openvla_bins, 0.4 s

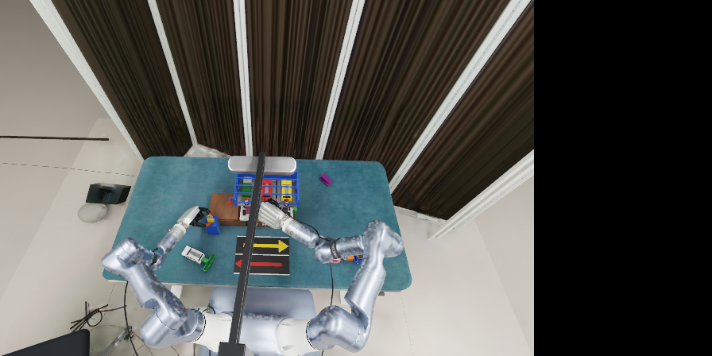R 29 130 1147, 14 10 98, -96 -24 16, 36, tips -22 95 111, -39 125 133, -34 77 77, -48 82 64, -65 80 58. L -257 195 1278, 86 30 41, 3 -84 54, 19, tips -6 101 112, 12 115 145, 13 82 72, 32 78 72, 49 80 66. Camera 1273, 0 -57 -82

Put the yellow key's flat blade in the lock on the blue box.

128 128 128 128 128 128 87 128 128 128 128 128 128 128 128 128 128 128 128 128 128 128 129 128 128 127 83 160 65 128 128 128 128 128 128 128 128 128 128 128 128 128 128 128
